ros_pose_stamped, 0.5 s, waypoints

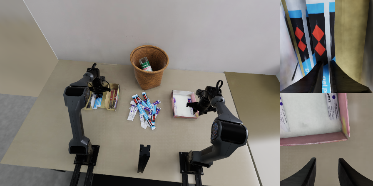R 273 -333 129, -1 0 -100, -13 -99 0, 28. L 387 311 39, -12 -1 -99, 5 -100 1, 8. Camera -153 4 926, 56 2 -83, 8 -100 3
right_pose: {position: {x: 0.2727, y: -0.3329, z: 0.1288}, orientation: {x: -0.998, y: 0.065, z: 0.004, w: 0.002}}
right_gripper: {position: 0.0280}
left_pose: {position: {x: 0.3870, y: 0.3113, z: 0.0391}, orientation: {x: 0.998, y: 0.024, z: -0.059, w: 0.006}}
left_gripper: {position: 0.0084}

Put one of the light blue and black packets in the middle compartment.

right_pose: {position: {x: 0.2729, y: -0.3327, z: 0.1288}, orientation: {x: -0.998, y: 0.064, z: 0.003, w: 0.002}}
right_gripper: {position: 0.0274}
left_pose: {position: {x: 0.3871, y: 0.3120, z: 0.0335}, orientation: {x: 0.998, y: 0.022, z: -0.058, w: 0.001}}
left_gripper: {position: 0.0000}
